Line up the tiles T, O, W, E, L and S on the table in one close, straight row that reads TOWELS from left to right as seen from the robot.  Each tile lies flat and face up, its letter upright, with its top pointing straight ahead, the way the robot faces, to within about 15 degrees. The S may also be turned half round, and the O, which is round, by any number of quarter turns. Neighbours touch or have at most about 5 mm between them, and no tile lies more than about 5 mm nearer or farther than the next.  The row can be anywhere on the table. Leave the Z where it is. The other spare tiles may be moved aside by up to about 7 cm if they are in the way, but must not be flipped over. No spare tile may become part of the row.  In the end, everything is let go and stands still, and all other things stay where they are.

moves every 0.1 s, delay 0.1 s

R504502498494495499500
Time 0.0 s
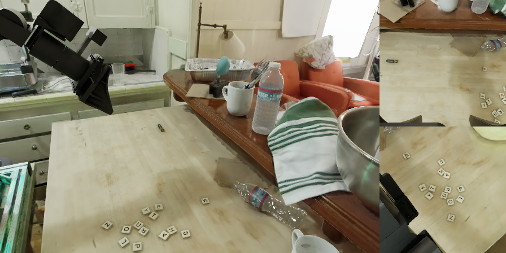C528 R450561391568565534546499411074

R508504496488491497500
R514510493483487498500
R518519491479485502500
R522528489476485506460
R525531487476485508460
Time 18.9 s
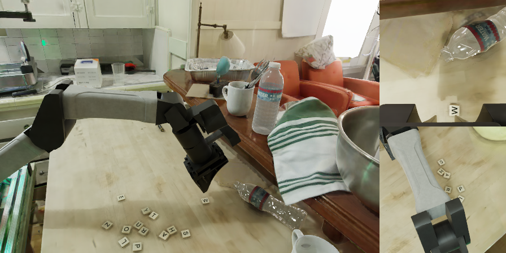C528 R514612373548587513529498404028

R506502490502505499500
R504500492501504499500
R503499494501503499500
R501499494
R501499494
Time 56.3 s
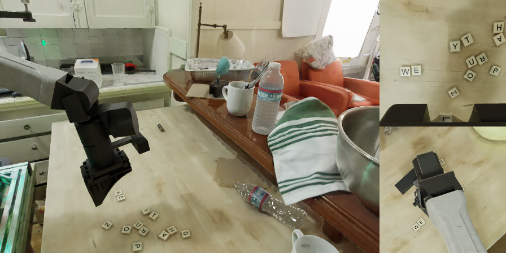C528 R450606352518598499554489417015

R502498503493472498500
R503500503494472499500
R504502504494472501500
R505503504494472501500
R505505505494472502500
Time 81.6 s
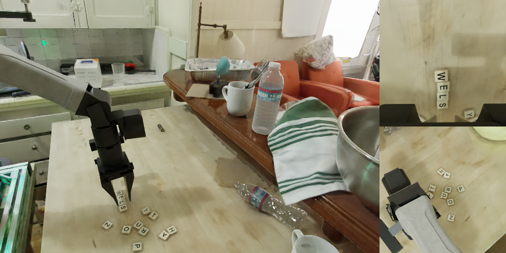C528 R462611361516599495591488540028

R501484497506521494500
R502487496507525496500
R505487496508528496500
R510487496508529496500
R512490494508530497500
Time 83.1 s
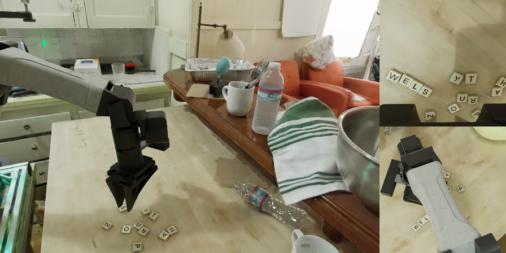C528 R466611351507600497583493444028

R510498491506530498500
R509498491505530498500
R506498491505530499500
R506498492504530498500
R505498493504529498500
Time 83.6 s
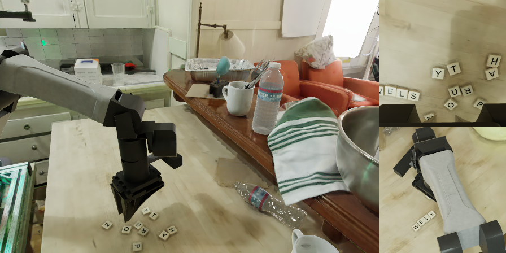C528 R466613347503600498557497418028

R504497494503529498500
R506496496503522497500
R507496498503522497500
R508497498503524496500
R509497499503527496500
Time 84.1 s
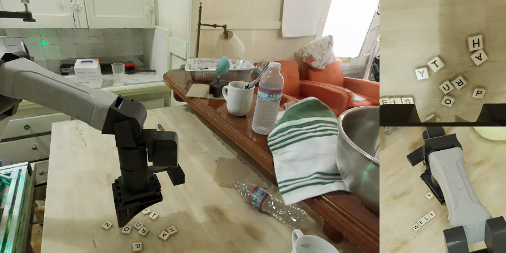C528 R464614345502600499531498405028

R510497499503529495500
R512498501503528495500
R513498503503526495500
R512498502502518496500
R512497501502511496500
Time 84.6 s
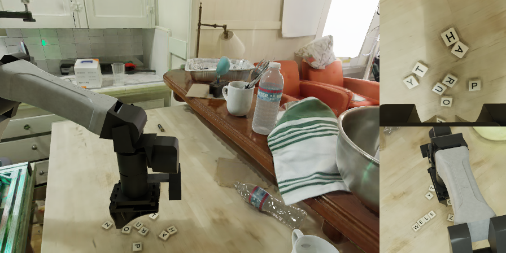C528 R464615345502600499501499400028

R512495500502506495500
R512494499502504495500
R512494498501503495500
R511494498501502496500
R510495498501501496500
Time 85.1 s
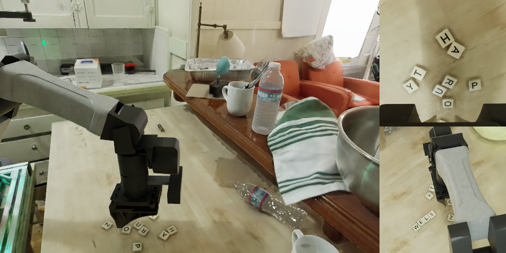C528 R465615346504600499496499400028

R507497499501501497500
R502499500
hold
hold
hold
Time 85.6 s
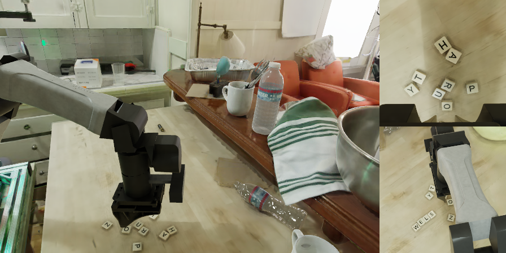C528 R467614346506600500495500400028

R501505499500500501500
R501510498500500502500
R501513498
R499513498500499503500
R498511499500499503500
R497511499500499504500
R497509499500499503500
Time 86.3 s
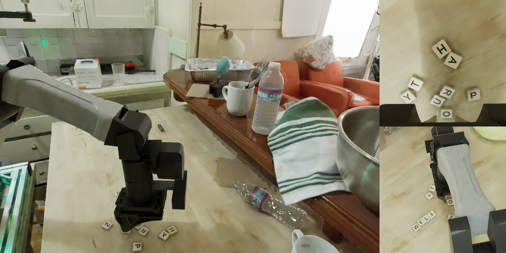C528 R467618345504600500495500400028

R497508499
R497508499500499503500
R496507499
R496506499500499503500
R496503499
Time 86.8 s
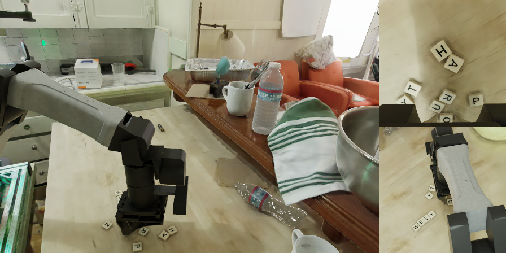C528 R467621345502600500494500400028

R497501499
R497501499
R497501499
R497501499
R497501499
R497501499
R498501500
R498501500
hold
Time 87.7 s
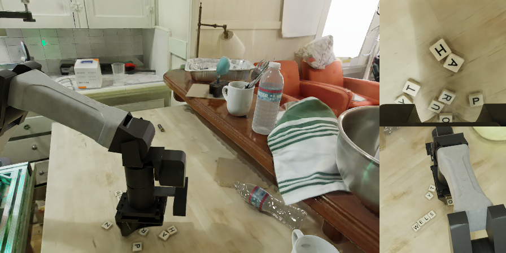C528 R467621345501600500495500400028

hold
hold
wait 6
R499501500500500500481
R499501500500500500481
R499501500500500500493
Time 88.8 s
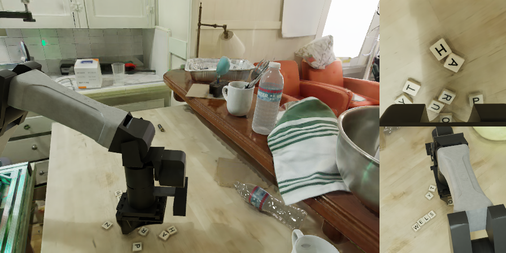C528 R467621345501600500495500400015

R499501500500500501495
R499501500500500500495
R499501500500500500495
R504479500500500493504
R508458500499500486500
R509449502499504483500
R510443503499507481500
R503457511501514486500
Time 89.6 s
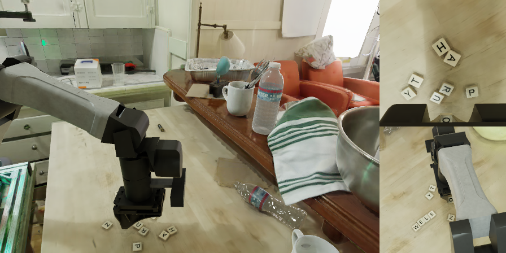C528 R468612345511599500494500400015

R495475518503521492500
R485487526505525496500
R481489532505527496500
R478485537505528495500
R478482537505529494500
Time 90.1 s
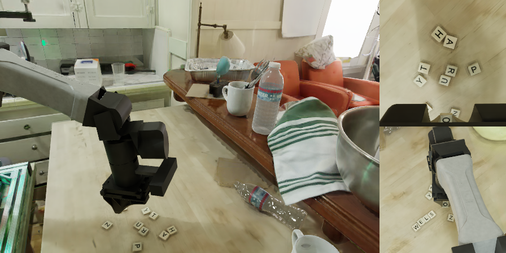C528 R460610353511599500469504405015

R488483526504522494500
R488490525504522496500
R485497528504524497500
R486496523503519498500
R490495524503521498500
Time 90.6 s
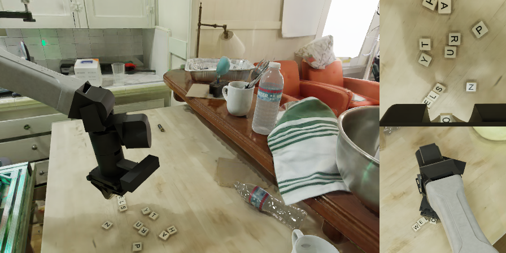C528 R451611364509600501446506416015

R493495524503523497500
R495494520502519497500
R500495521502520497500
R506495520502520496500
R506496519502519497500
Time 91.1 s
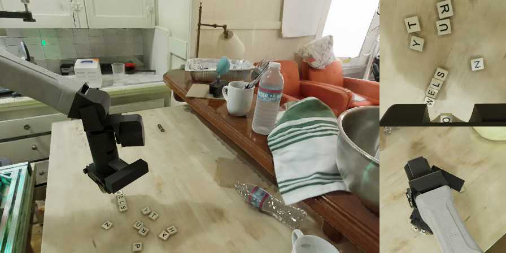C528 R448613371506600501429505429015

R506496517501519497500
R507497514501518497500
R507498512501516498500
R507499511501515498500
R506499508501511498500
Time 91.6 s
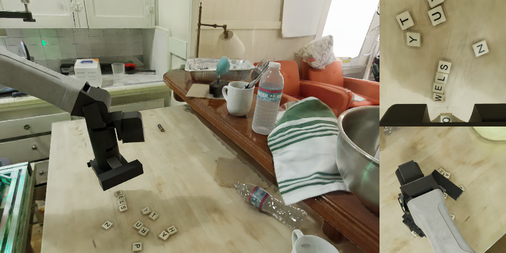C528 R449613376507600501418506444015

R506501508501512499500
R506502508500513499500
R506504509500513500500
R505503507500510499500
R505501504500507499500
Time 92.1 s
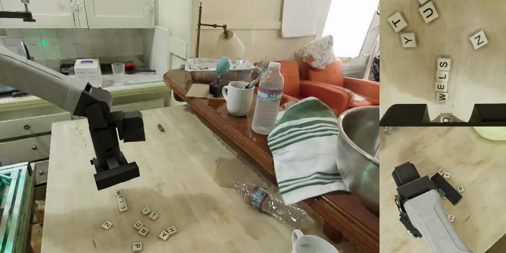C528 R451614379506600501411506454015

R504499503500504498500
R503499502500503499500
R503499502
R503499502
R503499502
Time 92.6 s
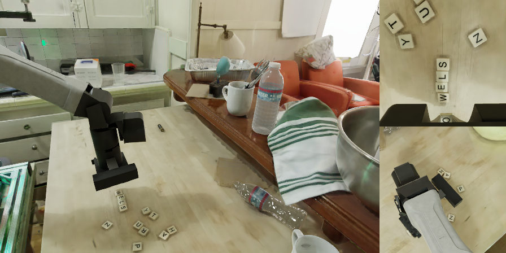C528 R451614379506600501410506457015

R502499502
R502499501
R502499500
R502499500
R502499500
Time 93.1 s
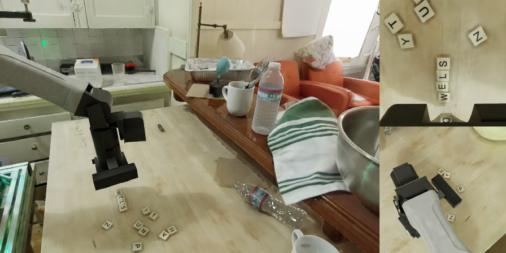C528 R451615379506600501410506458015

R502499500
R502498500
R501498500
R502498500
R501498500
R501504501500500500500
R501509502499500502500
R500510502
R499511502499500503500
R500508502500500502500
R500508501
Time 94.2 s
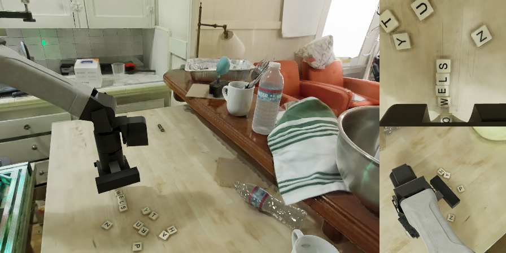C528 R451618380504600500410503457015

R499507501500500502500
R498507501
R498505501
R498503500
R499502500
